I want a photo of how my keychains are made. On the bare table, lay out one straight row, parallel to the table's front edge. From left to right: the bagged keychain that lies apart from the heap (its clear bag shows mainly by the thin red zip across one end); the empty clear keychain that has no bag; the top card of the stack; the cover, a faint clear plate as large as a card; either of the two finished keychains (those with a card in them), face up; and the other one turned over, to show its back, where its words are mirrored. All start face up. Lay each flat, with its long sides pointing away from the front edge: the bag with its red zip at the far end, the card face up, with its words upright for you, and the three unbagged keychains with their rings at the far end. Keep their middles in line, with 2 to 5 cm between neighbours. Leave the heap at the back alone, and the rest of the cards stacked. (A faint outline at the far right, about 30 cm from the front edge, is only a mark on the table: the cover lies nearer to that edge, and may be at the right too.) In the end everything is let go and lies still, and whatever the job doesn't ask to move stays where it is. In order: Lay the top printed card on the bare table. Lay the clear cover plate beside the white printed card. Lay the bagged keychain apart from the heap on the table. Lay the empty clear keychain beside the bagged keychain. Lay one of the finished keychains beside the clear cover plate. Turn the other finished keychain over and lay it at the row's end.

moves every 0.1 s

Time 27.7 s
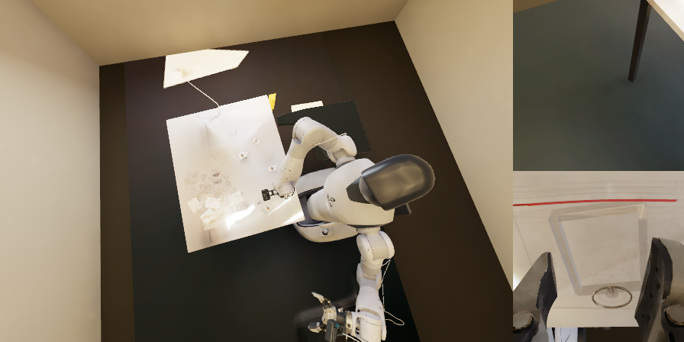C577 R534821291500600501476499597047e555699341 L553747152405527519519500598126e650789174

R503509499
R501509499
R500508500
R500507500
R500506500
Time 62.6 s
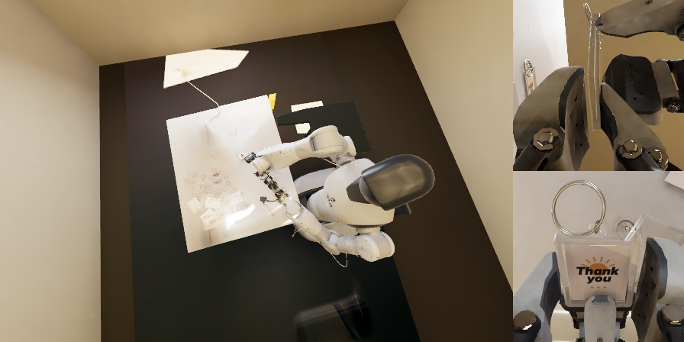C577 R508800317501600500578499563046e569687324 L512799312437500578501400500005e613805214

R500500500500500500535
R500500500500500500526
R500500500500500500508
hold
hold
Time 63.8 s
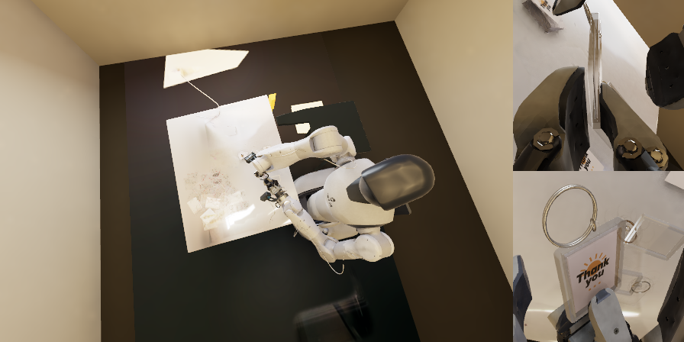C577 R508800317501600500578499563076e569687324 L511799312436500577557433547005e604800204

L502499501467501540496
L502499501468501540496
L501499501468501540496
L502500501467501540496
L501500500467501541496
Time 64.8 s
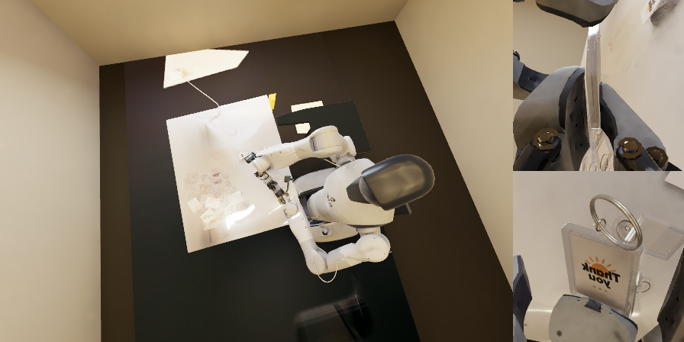C577 R508800317501600500578499563076e569687324 L511798312437500578527594522005e580777192

L500501499467500540496
L501501501481500523496
L502501502495501505496
hold
hold
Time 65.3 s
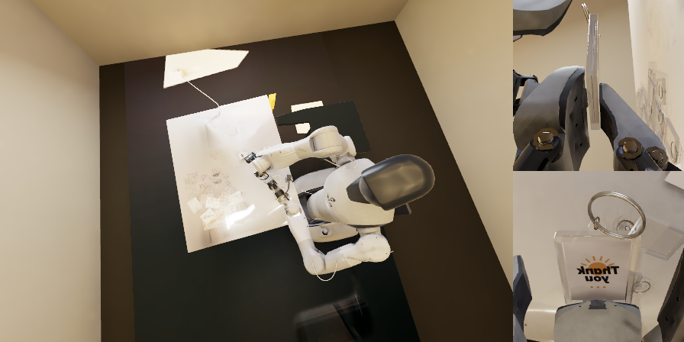C577 R508800317501600500578499563076e569688324 L511799312437501578500600499005e575771193

hold
hold
R500502500500500500476
R499504501499500500476
R499503502500500500460
R499501502500500500472
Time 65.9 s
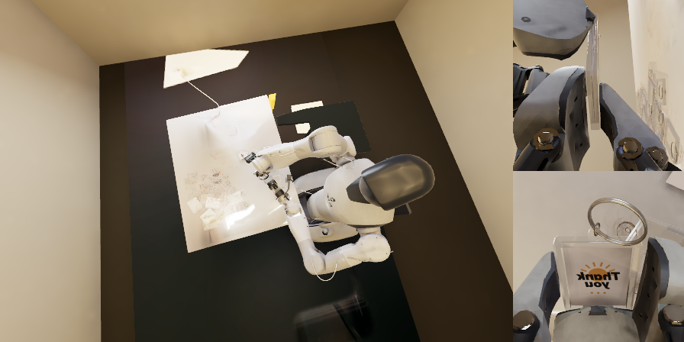C577 R508801317501600499578500563043e569688324 L511799312437501578500600499005e575771193

R499500501500500500484
R499500501500500500484
R499500501500500500484
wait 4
L500499500501500500514
L500499500501500500512
L499500500500500500508
hold
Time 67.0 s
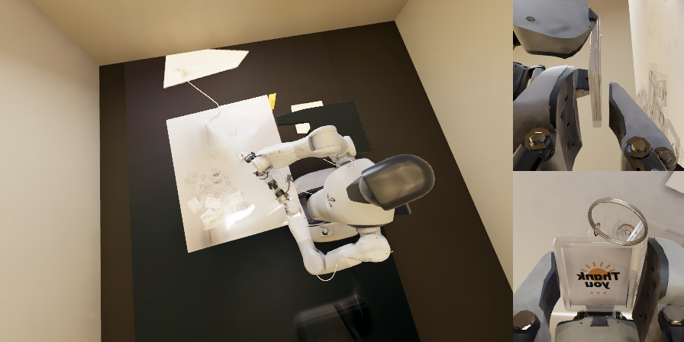C577 R507801318501600499578500563043e568688325 L511798312438500578500600500015e576771192

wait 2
L505500493
L511500486
R501502504500497500490 L517501477
R501504509500493500490 L521500472
R501504509500494500490 L517500478
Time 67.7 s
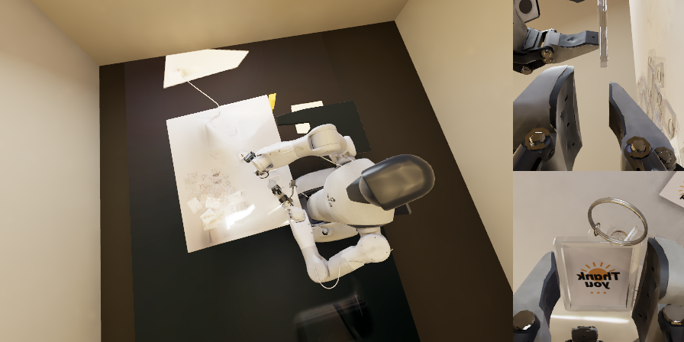C577 R507801320501600499574500567043e568688327 L518798303438500578500600499015e580769183

R501507519500492500490 L515499479
R502511529500488500490 L515497475
R503512530500489499490 L513498475
R503512529500489499490 L513496475500500500540
R502513532500487500490 L514494473500500500540
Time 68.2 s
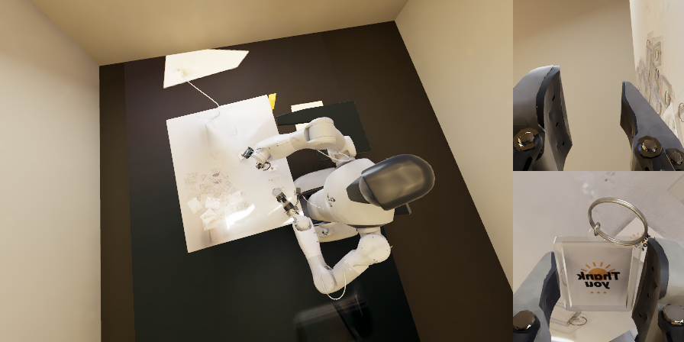C577 R507807333500600500557500582043e565689335 L524796290437500578500600499038e587766172

R502512530500489500490 L512495475500500500540
R503512530500489499490 L512494476500500500522
R502512532500487499490 L512493473500500500510
R502511530500489499490 L510493475
R501511530500489500490 L509493474
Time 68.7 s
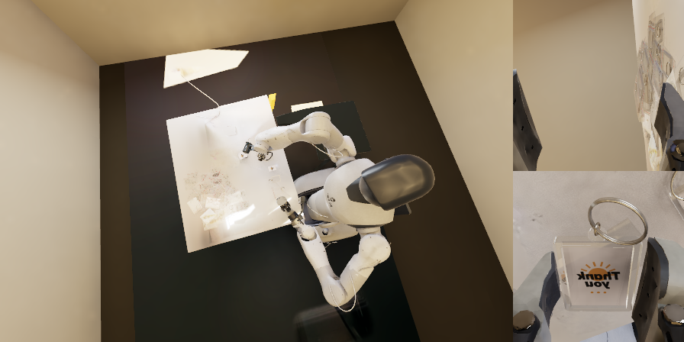C577 R508813349501600500536499593043e562692342 L530793277437500578500600500069e596760162

R500511533500487500490 L510492472
R501510531500489500490 L508493474
R501505531500489500490 L508491474
R500501535500486500490 L509490470
R499499530500489500490 L507492474
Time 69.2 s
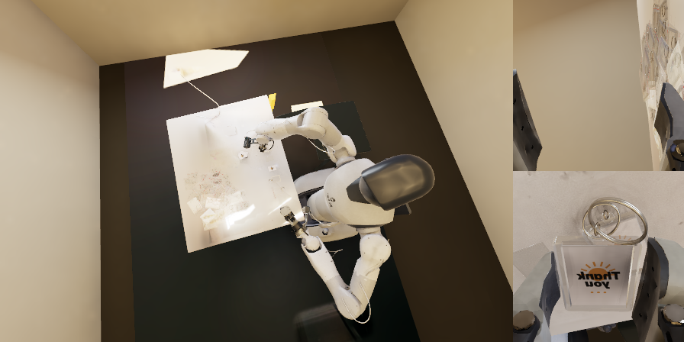C577 R508816365501600500513500599043e560695350 L534789263438500578500600499069e608752153

R500500530500489500490 L506492476
R500500534500486500490 L507490474
R500500531500490501490e502504518 L505492477
R499499529500488501490e502504518 L504492477
R499498529500484501490 L505491476
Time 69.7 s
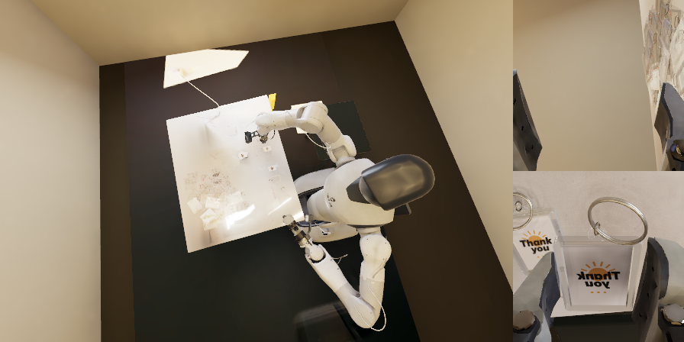C577 R509816378502600500490500600043e560697357 L537785253438500578500600500069e618746149

R498498521500490501490 L503493482
R499508511500495500490 L502494488
R499515508500495500490 L502494489
R501516507500495500490 L501494489
R500511504500496500490 L501495492
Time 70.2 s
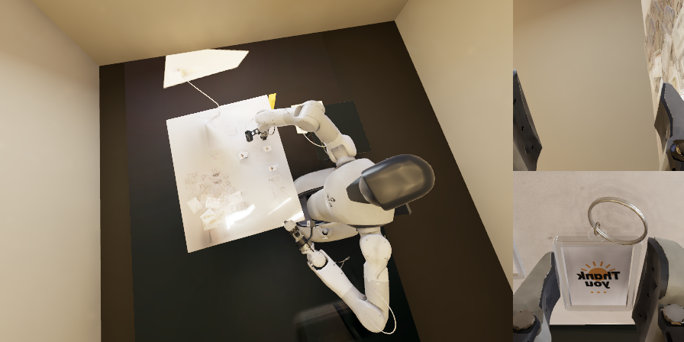C577 R508821385501600501476500597043e558701360 L538783245437501578500600499069e626742147

R500509502 L501496494
R499509501 L501496494
R499508500 L501496495
R499506500 L501497496
R499505500 L501497496
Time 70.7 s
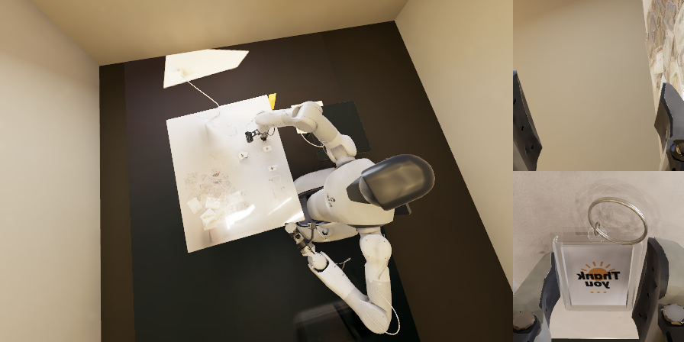C577 R509825386502600500475500597043e556704361 L539782243437501578500600499069e628741147

R499504500 L500497497
R499504500 L500497497
R499504500 L501497497
R499503500 L500498497
R499502500500500501514 L500498499
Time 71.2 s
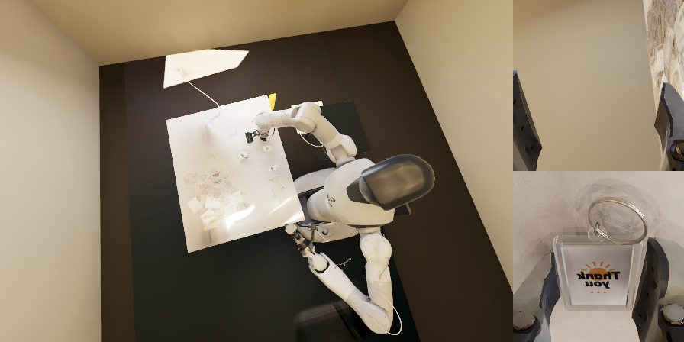C577 R508827386501600500475500597044e556705361 L539782242438501578500600499069e629741147

R498501501500500501511
R500500500500500500508
hold
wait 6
R500495500
R500490500
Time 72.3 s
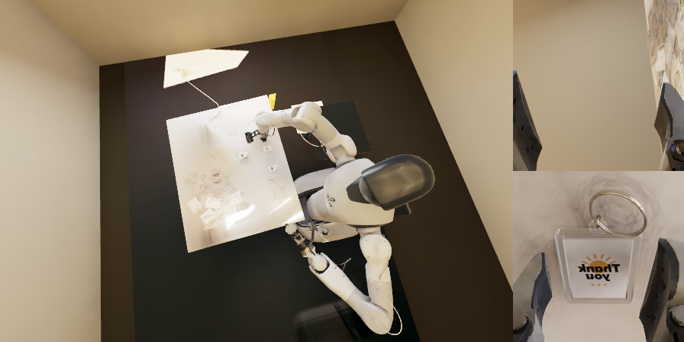C577 R508825386501600501475500597053e556704361 L539781241437500578500600499069e630740147

R497481496
R496475491
R490470478500500501523
R486469468500500501523
R483465463500499501514
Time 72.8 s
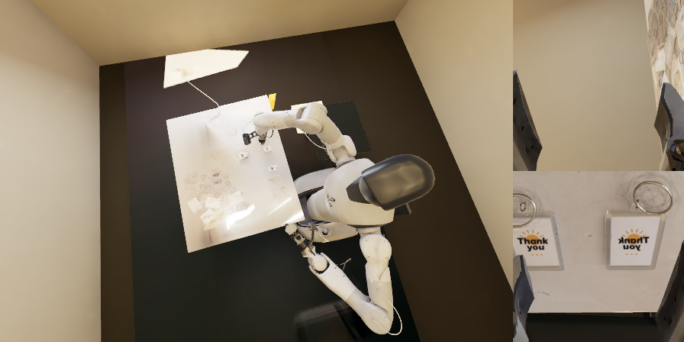C577 R505812376501600501476499597075e560697355 L539781241437500578500600499069e630740147

R484462464
R483459464
R482457464
R483456468
R484456472
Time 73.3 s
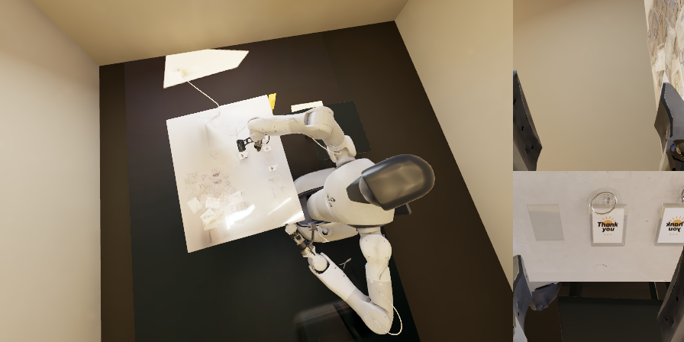C577 R498791358502600501475500597076e565690347 L539781241437500578500600499069e630740147

R488464481
R492472488e507495501
R496485495e504498504
R497494497
hold
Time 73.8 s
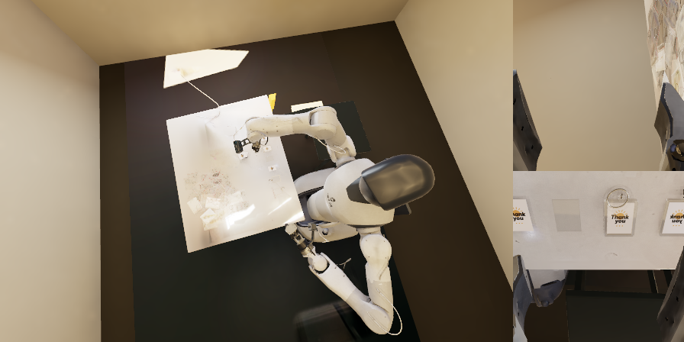C577 R495782354501600501475499597076e567688346 L539781241437500578500600499069e630740147

hold
hold
hold
hold
hold
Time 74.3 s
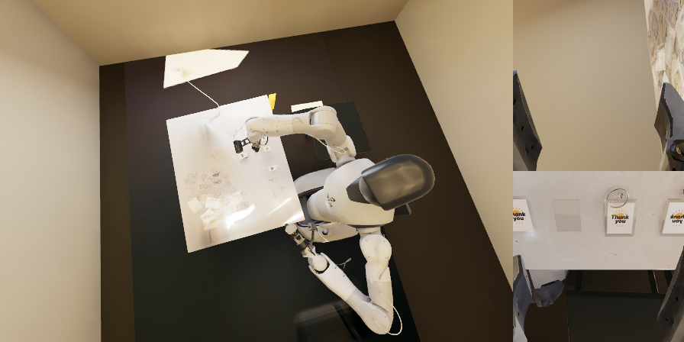C577 R495782354501600501475499597076e567688346 L539781241437500578500600499069e630740147

hold
hold
hold
hold
hold
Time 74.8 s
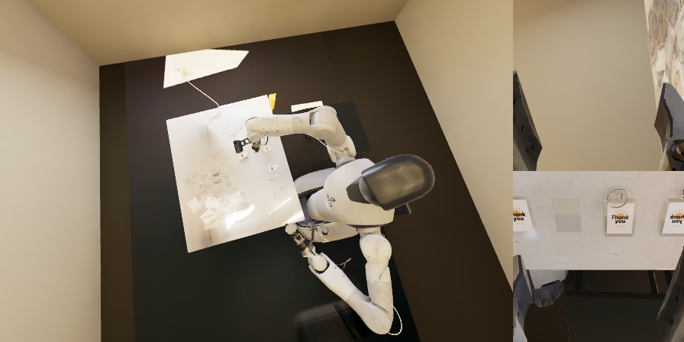C577 R495782354501600501475499597076e568688346 L539781241437500578500600499069e630740147

done
